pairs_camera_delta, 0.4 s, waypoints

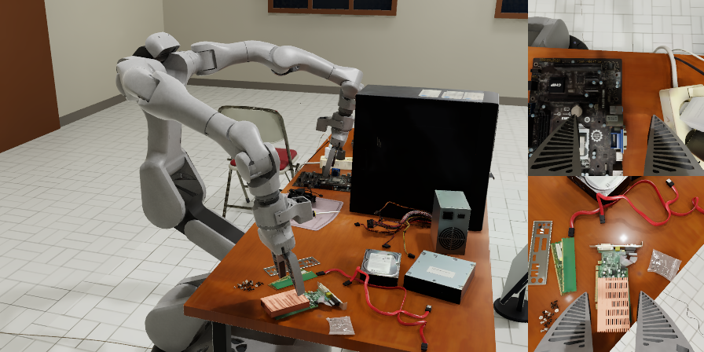R 66 260 1419, 23 87 43, 44 30 -84, 83. L 264 -28 2336, -21 90 39, 29 -33 90, 115. Camera 807, 0 -94 -34

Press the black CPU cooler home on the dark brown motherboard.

R: position x=-1 y=+0 z=-1 rotation rx=-0.1 ry=+0.2 rz=+0.2 grip=+1 | L: position x=-18 y=-40 z=-59 rotation rx=-0.3 ry=+2.2 rz=+0.2 grip=+1
